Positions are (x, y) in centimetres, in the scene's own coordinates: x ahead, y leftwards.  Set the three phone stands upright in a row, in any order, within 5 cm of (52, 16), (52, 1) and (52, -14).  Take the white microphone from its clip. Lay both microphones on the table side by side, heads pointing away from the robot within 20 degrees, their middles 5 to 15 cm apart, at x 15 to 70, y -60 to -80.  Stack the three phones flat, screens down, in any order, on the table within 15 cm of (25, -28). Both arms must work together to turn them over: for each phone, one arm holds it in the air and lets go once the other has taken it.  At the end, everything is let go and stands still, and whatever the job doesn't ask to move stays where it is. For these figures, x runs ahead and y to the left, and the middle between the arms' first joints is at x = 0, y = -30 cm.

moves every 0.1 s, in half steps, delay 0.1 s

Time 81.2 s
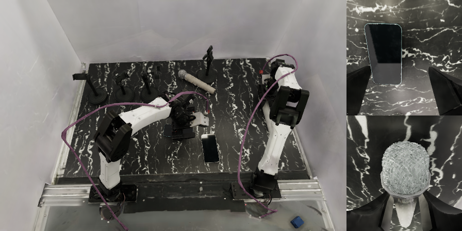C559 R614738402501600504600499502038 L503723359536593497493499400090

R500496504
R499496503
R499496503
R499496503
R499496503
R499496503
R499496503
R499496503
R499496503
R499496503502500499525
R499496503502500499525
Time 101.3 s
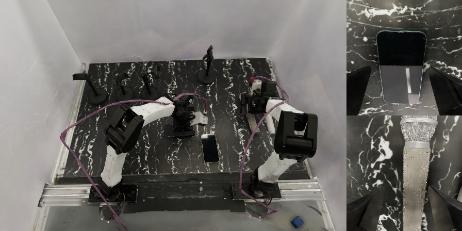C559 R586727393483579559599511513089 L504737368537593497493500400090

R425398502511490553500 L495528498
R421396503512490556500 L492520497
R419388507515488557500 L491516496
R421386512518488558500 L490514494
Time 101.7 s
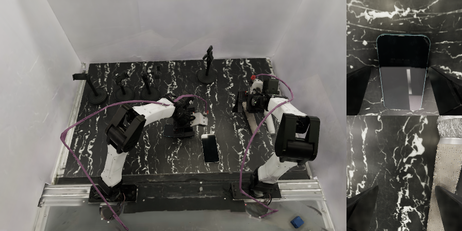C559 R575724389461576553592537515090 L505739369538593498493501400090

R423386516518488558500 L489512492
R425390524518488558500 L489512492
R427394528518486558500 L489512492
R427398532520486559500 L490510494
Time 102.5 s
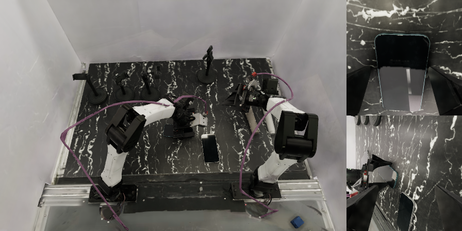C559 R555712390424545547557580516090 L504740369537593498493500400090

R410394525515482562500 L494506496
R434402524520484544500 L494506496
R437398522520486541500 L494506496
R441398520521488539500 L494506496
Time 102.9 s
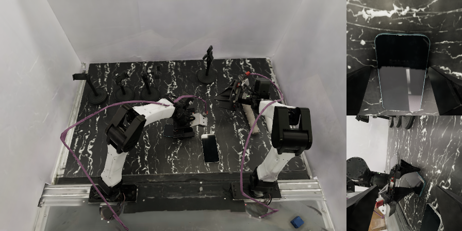C559 R544705393413526543535593515090 L504740369537593498493500400090

R444406517520488537500 L494506496
R448412512520488535500 L494506496
R456412511520490530500 L494506496
R463414507522492527500 L494506496
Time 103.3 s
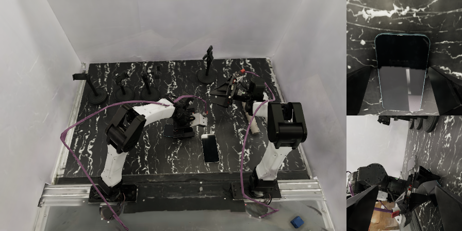C559 R537700396409512539518597513090 L504740369537593498494500400090

R466418503522494522500 L494506496
R470424503523494520500 L494506496
R477428503523496515500 L494506496
R478432504525498514500 L494506496
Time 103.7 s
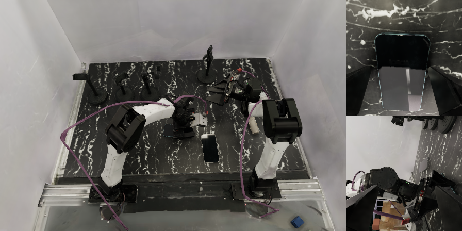C559 R533697396407503537508599512090 L504740369537593498494500400090

R479432506524498513500 L494506496
R479432506525498514500 L494506496
R481434507524498513500 L494506496
R487434509527500509500 L494506496
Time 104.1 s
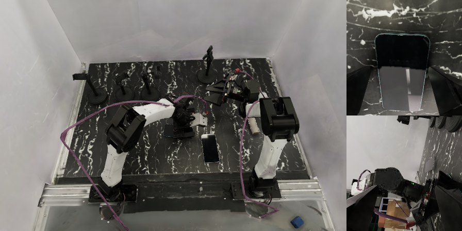C559 R530696395406499535503599510090 L504740369537593498494500400090

R489434510528502506500 L494506496
R492434511531502505500 L494506496
R492436511530504503500 L494506496
R492438511530504503500 L494506496
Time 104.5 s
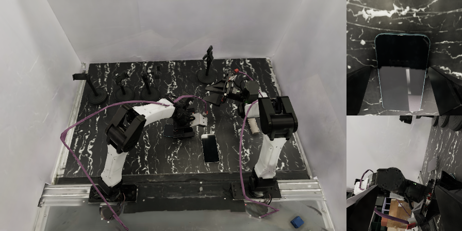C559 R530695395406498535502599510090 L504740369537593498494500400090

R492438511529504504500 L494506496
R494442510527504505500 L494506496
R496452506521504503500 L494506496
R501466502514502502500 L494506496
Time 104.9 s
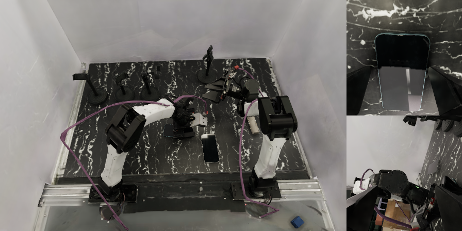C559 R529691397406494535501598519090 L504740369537593498494500400090

R502478499507502501500 L494506496
R499488498 L494506496
L494506496
R500504500 L494506496
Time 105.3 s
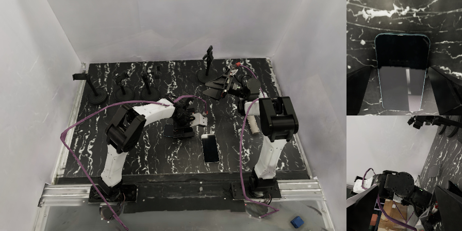C559 R529687397407492535500597524090 L504740369537593498494500400090

R500506500 L494506496
R500506500 L494506496
R500506500 L494506496
R500506500 L494506496
R500506500 L494506496
R500506500 L494506496
R500506500 L494506496
R500506500 L494506496
R500504500 L494506496
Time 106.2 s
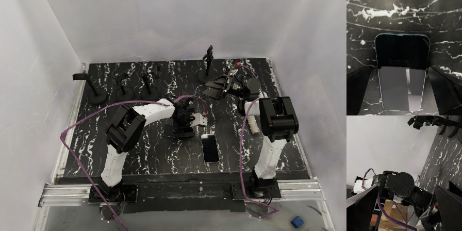C559 R529687397407492535500597523090 L504740369537593498494500400090

R500504500 L494506496
L494506496
L494504496
L494500496
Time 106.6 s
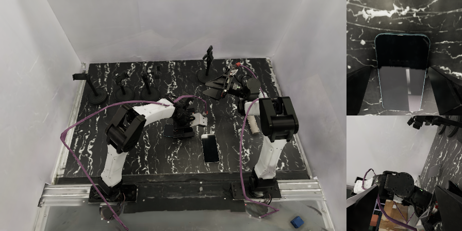C559 R529688397407492535500597523090 L504740369537593498494500400090

L494500496499500503460
L494502496499500503460
L495500498501500502460
L495500498499500503460
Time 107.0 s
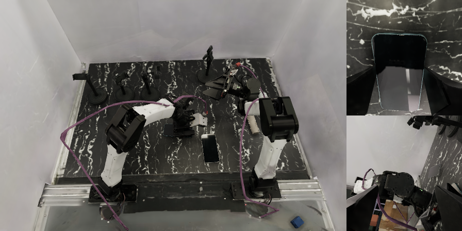C559 R529688397407492535500597523090 L504740368537593497494500400071

L495500498499500503460
L495500498499500503460
L495490498
L495478498
L495450498498500501490
L495420498
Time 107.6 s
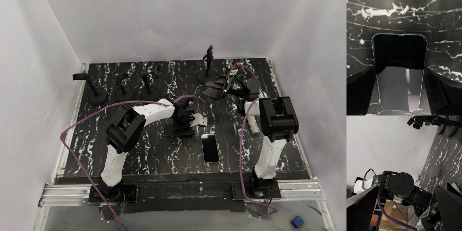C559 R529688397407492535500597523090 L504740368537593497494499400071

L499402503493494490490
L508388512492488479490
L517386516489478465490
L524386513484472454490
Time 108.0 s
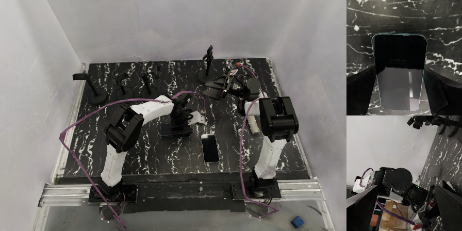C559 R529688397407492535500597523090 L499735368534594492499492400071

L531386509480470447490
L537390506479470444490
L538394504478470442490
L538398501478470442490
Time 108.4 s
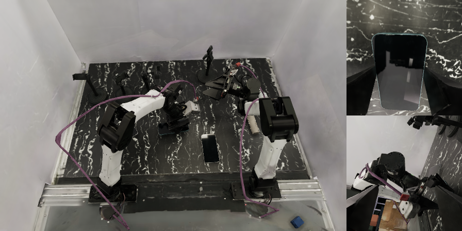C559 R529688397407492535500597523090 L498728369550586490515480403071

L538396501478470442490
L540392505479472439490
L542388508480472438490
L540386509480472438490
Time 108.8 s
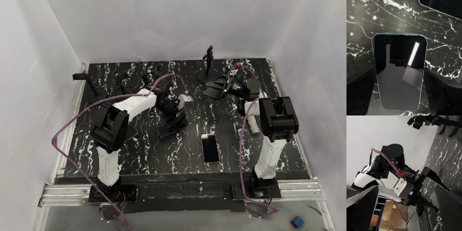C559 R529688397407492535500597523090 L498724369565575489528463411071

L539384512482472437490
L539382512482472437490
L538380513484472436490
L537376515484474436490
